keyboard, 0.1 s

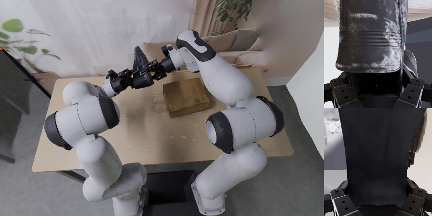R -90 752 623, -89 39 -23, 35 92 19, 71. L -119 761 647, 89 -39 24, -37 -92 -15, 68. Camera 1157, -1 86 50, 100 1 0

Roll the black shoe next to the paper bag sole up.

R> r5 i1 l4 x40 L> d1 r4 i1 l4 x40
